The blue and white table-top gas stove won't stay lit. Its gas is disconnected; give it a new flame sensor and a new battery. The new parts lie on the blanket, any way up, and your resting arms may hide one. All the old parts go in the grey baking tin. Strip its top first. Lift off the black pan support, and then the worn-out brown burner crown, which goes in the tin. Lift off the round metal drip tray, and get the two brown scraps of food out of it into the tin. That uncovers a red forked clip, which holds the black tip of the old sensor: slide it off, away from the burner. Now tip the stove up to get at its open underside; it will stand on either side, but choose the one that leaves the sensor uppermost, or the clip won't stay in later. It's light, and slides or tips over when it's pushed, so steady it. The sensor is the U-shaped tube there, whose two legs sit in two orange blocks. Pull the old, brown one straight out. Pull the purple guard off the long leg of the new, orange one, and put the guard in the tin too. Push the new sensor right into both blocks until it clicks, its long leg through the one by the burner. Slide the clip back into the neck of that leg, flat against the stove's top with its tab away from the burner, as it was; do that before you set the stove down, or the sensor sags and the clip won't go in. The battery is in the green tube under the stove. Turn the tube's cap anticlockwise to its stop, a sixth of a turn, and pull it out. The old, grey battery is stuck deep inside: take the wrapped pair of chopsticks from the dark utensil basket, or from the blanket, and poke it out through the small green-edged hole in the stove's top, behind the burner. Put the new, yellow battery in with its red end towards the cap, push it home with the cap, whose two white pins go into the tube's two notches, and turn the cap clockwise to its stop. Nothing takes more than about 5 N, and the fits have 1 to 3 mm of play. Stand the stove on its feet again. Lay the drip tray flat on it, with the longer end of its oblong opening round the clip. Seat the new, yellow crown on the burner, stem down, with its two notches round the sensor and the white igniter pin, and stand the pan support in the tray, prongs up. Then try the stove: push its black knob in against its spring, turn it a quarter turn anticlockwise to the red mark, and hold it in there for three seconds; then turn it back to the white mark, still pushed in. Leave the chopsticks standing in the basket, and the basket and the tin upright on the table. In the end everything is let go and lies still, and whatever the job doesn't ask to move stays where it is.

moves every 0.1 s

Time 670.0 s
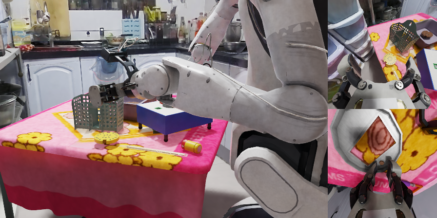C516 R533596595481598501496498600026e580471563 L458552469427526563565502576126e566542379

R499506498
R502506497500500499474
R503505497500500499474
R503504495499500499486
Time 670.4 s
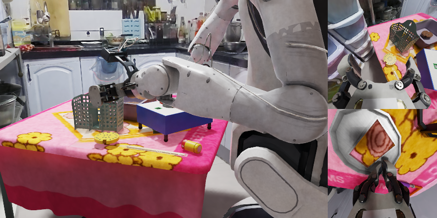C516 R532597596480598502496498600000e579472563 L458552469427526563565502576126e566542379

R503504496
R503503496
R503503496
R503503496
R503503496
R503503496
R503503496
R503503496
R503503496
R503503496
R503503496
R503503496
R503503496
R503503496
R503503496
R503503496
R503490496499497498514
R503476496500495497506
